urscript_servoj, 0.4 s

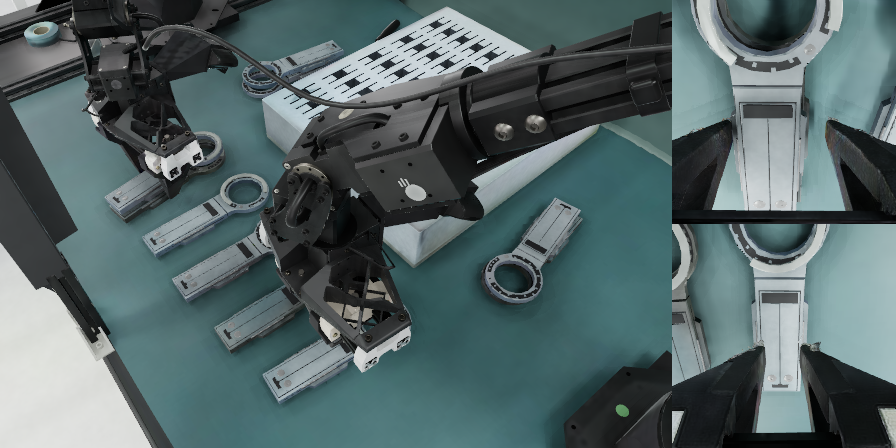R joints 29 3 32 -1 54 123, -153 -180 63, 0 0 -100, -7 -100 0, 17. L joints -27 16 22 0 50 -127, -177 125 22, -1 -1 -100, 15 -99 1, 49. Camera -301 -386 510, 39 51 -77, 79 -62 -1
servoj([0.5065, 0.0554, 0.5646, -0.0152, 0.9498, 2.1517]) # right
rq_move(190) # right
servoj([-0.4748, 0.2854, 0.3871, 0.0079, 0.8763, -2.2135]) # left
rq_move(64) # left

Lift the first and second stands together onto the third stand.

rq_move(193) # right
servoj([-0.4748, 0.2995, 0.4002, 0.0075, 0.8713, -2.2152]) # left
rq_move(62) # left
